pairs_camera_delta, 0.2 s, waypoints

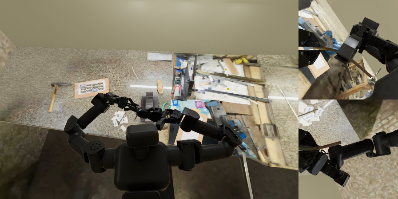R -72 91 1060, -92 -6 38, -13 -89 -44, 7. L -62 74 1123, 92 39 -8, -38 92 12, 5. Camera 1289, -2 -47 -88

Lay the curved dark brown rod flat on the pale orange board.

R: position x=+0 y=+1 z=+1 rotation rx=-0.5 ry=+0.0 rz=+0.0 grip=-7 | L: position x=+0 y=+0 z=+0 grip=-5
